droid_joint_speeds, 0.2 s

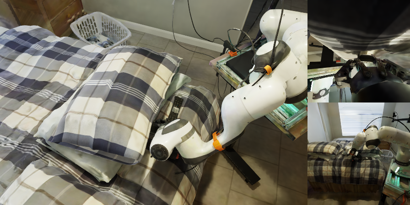R joints 40 74 -44 -86 13 104 143, 506 -87 38, -57 -54 -62, 62 -78 11, 48. Camera 908 390 1028, -32 -51 -80, -85 53 0

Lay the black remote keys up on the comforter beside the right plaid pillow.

[0.00, 0.00, 0.00, 0.00, 0.00, 0.00, 0.00, 0.85]
